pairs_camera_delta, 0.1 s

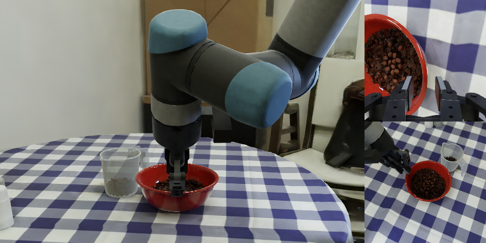R -9 103 719, -1 77 64, 2 64 -77, 25. Camera 351, 0 -97 -23

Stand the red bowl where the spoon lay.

position x=+1 y=+23 z=+19 rotation rx=-0.1 ry=+0.0 rz=+0.0 grip=-1
